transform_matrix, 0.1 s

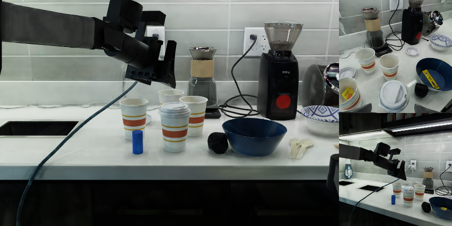R 553 10 201, 93 2 -37, 2 -100 1, 74. Camera -123 -501 374, 78 56 -28, 58 -81 0
matrix: 0.370 0.023 0.929 0.553 0.014 -1.000 0.019 0.010 0.929 0.006 -0.371 0.201; gripper: 0.074

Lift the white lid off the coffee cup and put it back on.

done
